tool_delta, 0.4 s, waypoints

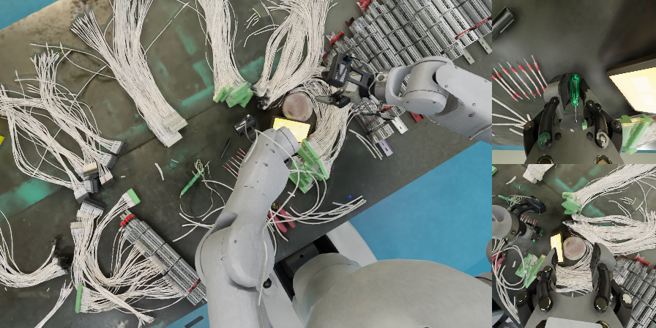R 201 690 273, -73 64 24, 31 0 95, 60. L 51 909 138, -10 98 14, 81 0 58, 16. Camera 921, 0 100 9, 100 0 0

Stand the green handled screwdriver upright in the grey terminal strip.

R500500500500500500501 L546490459499506501484
